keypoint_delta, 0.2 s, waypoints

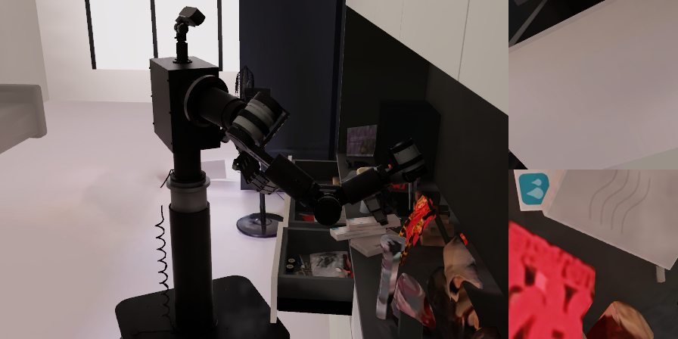R 437 743 1570, 44 85 -28, -37 -11 -92, 77, tips -108 -49 141, -138 -147 136, -105 -158 138, -80 -175 130. L 54 904 2381, 73 30 62, 64 4 -77, 114, tips -112 41 144, -161 174 130, -135 196 130, -109 215 121. Base. Camera 821, 0 34 94, 100 0 0

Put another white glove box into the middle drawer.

R500501503492497481509502522t502508503i507509498m508511497r515521496 L500500500500500500500500500t500500500i500500500m500500500r501499500 B500500500
